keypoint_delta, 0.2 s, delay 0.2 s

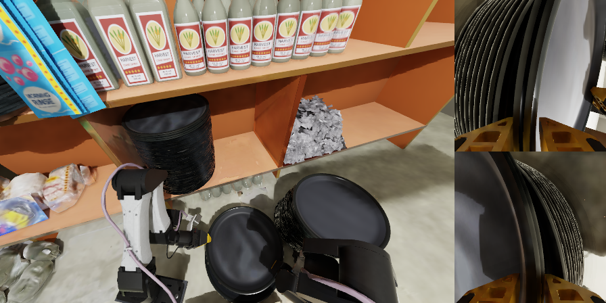R 139 746 120, -26 78 57, 70 56 -45, 17. L -145 747 226, 82 57 9, 57 -82 -7, 16. Camera 865, -5 69 72, 100 8 0

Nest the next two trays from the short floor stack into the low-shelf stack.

R494491503499493506489490511 L503493502503491496513482498
